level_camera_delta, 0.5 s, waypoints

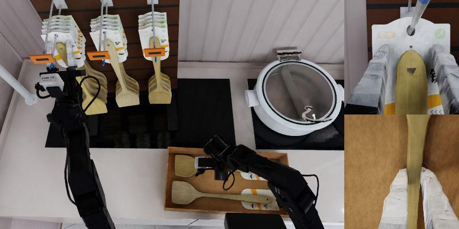R 169 1023 239, -14 98 11, 6 -11 99, 16. L -297 544 450, -7 -60 80, 100 1 9, 41. Camera 1042, 0 91 42, 100 0 0

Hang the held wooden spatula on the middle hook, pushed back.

R502447495499500501484 L508508404480499497509
